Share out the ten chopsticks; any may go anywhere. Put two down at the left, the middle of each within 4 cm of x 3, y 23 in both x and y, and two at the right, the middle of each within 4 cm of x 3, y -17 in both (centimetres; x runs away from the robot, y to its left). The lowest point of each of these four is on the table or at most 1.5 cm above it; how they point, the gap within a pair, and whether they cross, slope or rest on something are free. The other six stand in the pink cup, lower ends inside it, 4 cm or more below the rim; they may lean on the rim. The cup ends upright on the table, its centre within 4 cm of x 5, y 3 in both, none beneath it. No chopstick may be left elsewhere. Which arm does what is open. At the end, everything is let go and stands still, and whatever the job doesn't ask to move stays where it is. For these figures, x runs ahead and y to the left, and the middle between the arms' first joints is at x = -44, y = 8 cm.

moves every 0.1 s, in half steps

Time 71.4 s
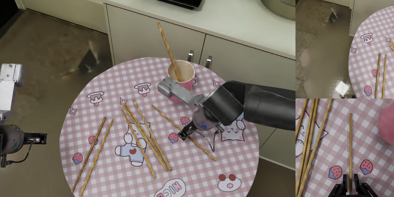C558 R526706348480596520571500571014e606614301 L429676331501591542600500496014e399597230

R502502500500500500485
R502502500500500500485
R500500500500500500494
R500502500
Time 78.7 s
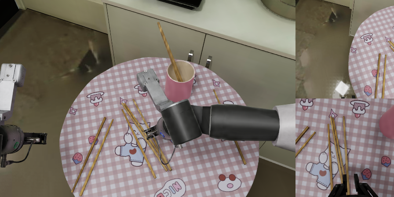C558 R506691342486592536593500538014e593618304 L429676331501591542600500496014e399597230

R455502486
R467514492500496500500e471496506
R470524494502496500500e469496506
R469520494
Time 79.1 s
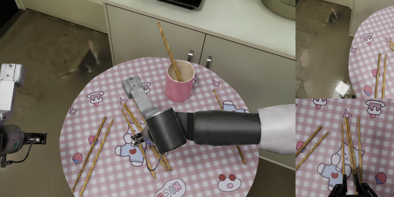C558 R496694340484592536591500541014e585619305 L429676331501591542600500496014e399597230

R478514497
R486516498502498500500
R492520497
R497520496
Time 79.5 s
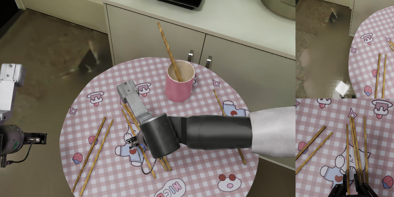C558 R494697340483591537591500542014e582620305 L429676331501591542600500496014e399597230

R496516498
R496510499
R498510500500498500500e496492503
R498514500e498490504
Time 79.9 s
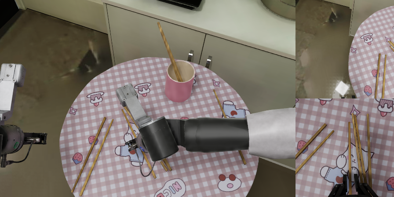C558 R493701339483591537591500542014e581620305 L429676331501591542600500496014e399597230

R502510502
R500504502
hold
hold
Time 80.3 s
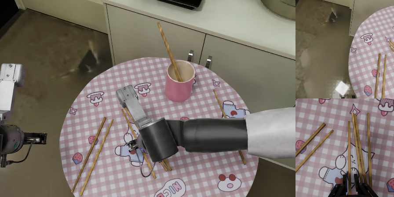C558 R493702339483591537591500542014e581620305 L429676331501591542600500496014e399597230

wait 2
R500504500
R500510502
R500516500
R500518498502500500500
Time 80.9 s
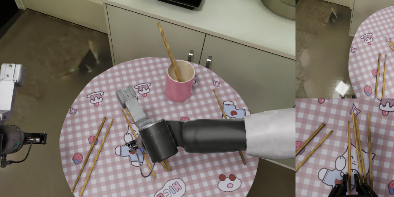C558 R493703340483591538591500542014e580620305 L429676331501591542600500496014e399597230

R500516498
R501512496
R500504500
hold
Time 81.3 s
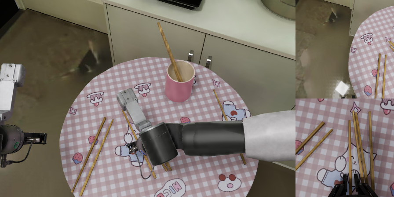C558 R493705340483591538591499542014e580621305 L429676331501591542600500496014e399597230

hold
hold
R500502498498500500485
R500502498498500500485
R500502498500500500494
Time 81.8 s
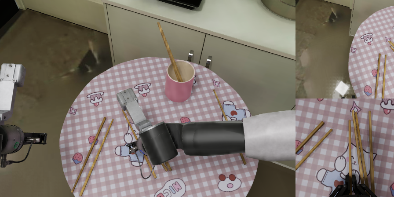C558 R493705340483591538591499542004e580621305 L429676331501591542600500496014e399597230

hold
R500490498
R500478498
R506458503
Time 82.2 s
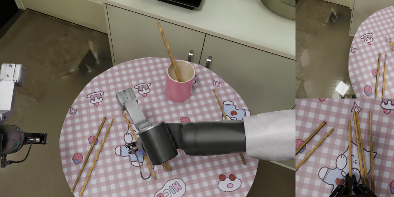C558 R493703339483591537590500543004e581620305 L429676331501591542600500496014e399597230

R509446505
R516446504502502502496
R520454503
R516474502
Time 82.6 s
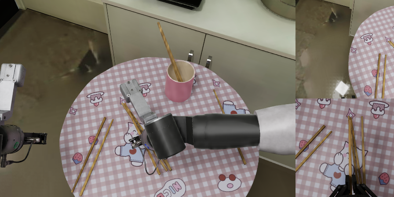C558 R495695339482591538591500542004e585617306 L429676331501591542600500496014e399597230

R506488503
hold
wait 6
R514490500500502500496
R528482500
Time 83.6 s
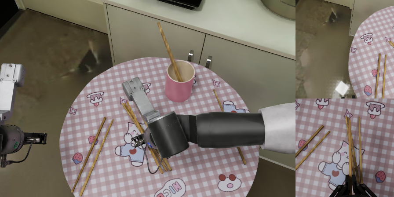C558 R498692339483591538591500541004e588616306 L429676331501591542600500496014e399597230

R550484500500504500496
R566492500
R566496500502504500496
R566502500
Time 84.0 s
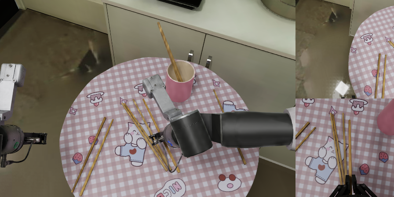C558 R510690339483590539592500539004e598614304 L429676331501591542600500496014e399597230

R571506499502504500496
R577510500
R547508498500504500496
R548506502500504500496
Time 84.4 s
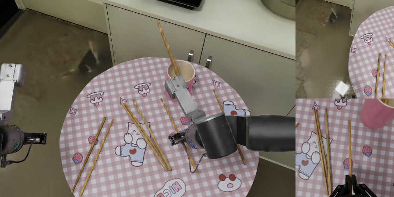C558 R522691339484590541593500537004e609612300 L429676331501591542600500496014e399597230

R562504506502504502496
R578506508502508500496
R550506502
R545502508500504500496
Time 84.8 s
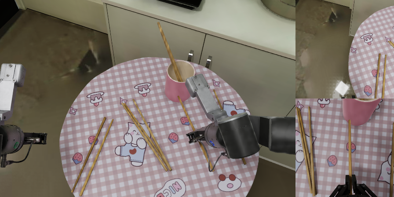C558 R533691341485589542594500534004e618610295 L429676331501591542600500496014e399597230

R558500517500506500496
R573500525500510500496
R544500516
R544504522498506500496
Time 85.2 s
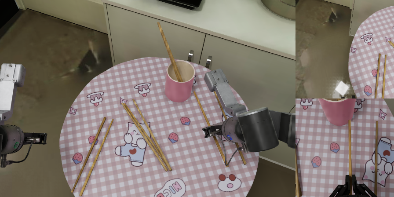C558 R544691344487590542596500530004e625608290 L429676331501591542600500496014e399597230

R550508533496506499496
R565508544496512498496
R539504527498508498496
R520520517
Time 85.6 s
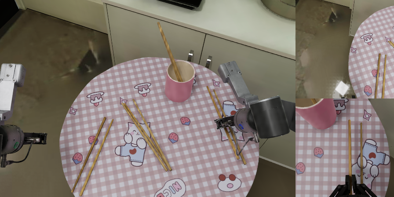C558 R553692351490590541597500525004e627607288 L429676331501591542600500496014e399597230

R513536512498502500496
R515546508
R509534505
R506528501
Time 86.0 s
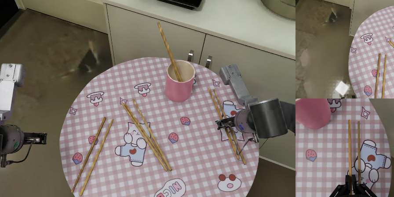C558 R555698352490591541597499524004e626609288 L429676331501591542600500496014e399597230

R502526500
R500524498e496518498
R500522498498502500496e498518498
R501518496
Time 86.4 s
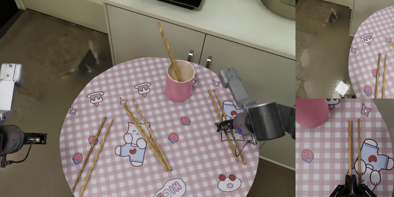C558 R555702352491591540597499523004e625611288 L429676331501591542600500496014e399597230

R500516498
R500516500
R498516500
R498512498
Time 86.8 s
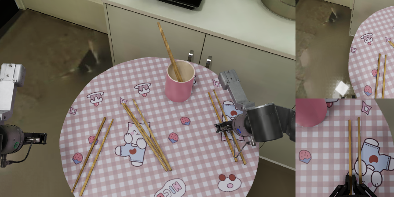C558 R556704353491591540597499523004e625612288 L429676331501591542600500496014e399597230

R498506498
R498504498
R498504498
R500504498
R500504498
hold
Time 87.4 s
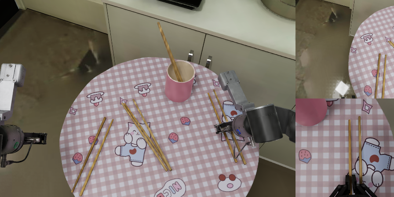C558 R556705352491591540597500523004e625612288 L429676331501591542600500496014e399597230

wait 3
R500500500500500500514
R500500500500500500511
R498482500500500500508
R498466500
